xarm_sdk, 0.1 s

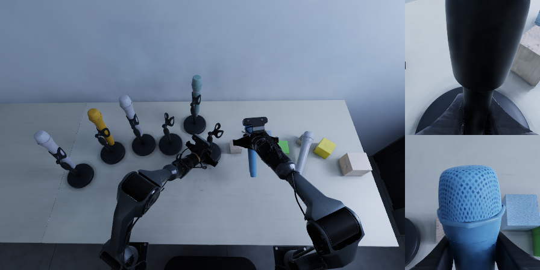R 429 -159 183, 62 6 -78, 8 -100 -1, 38. L 445 5 53, 67 -52 -53, -62 -79 0, 16. Camera 4 1 967, 48 4 -87, 2 -100 -3
right.set_servo_cartesian([428.6, -158.9, 182.8, -179.1, -38.8, 3.8])
right.set_gripper_position(326)
left.set_servo_cartesian([444.8, 4.9, 53.1, 179.6, -58.2, -37.6])
left.set_gripper_position(137)

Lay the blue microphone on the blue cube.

right.set_servo_cartesian([434.7, -191.9, 158.9, -183.9, -33.0, 1.8])
right.set_gripper_position(0)
left.set_servo_cartesian([450.4, 2.9, 56.3, 181.2, -60.1, -39.5])
left.set_gripper_position(0)
